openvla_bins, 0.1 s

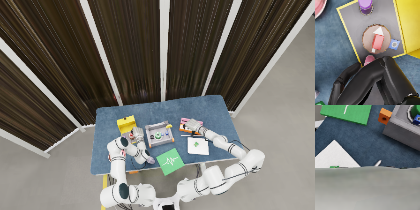R 239 208 1278, -30 73 61, -65 -63 44, 61, tips -22 88 121, -35 137 137, -30 86 77, -42 86 60, -61 80 54. L -165 256 1329, -9 57 82, 2 -82 57, 27, tips 10 93 112, 33 117 141, 31 83 84, 45 84 68, 61 80 58. Camera 1296, -3 -55 -83

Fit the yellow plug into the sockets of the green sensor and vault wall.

129 125 127 129 133 131 131 128 128 128 128 128 128 128 128 128 128 128 128 128 128 128 127 126 127 129 127 127 81 128 128 128 128 128 128 128 128 128 128 128 128 128 128 128
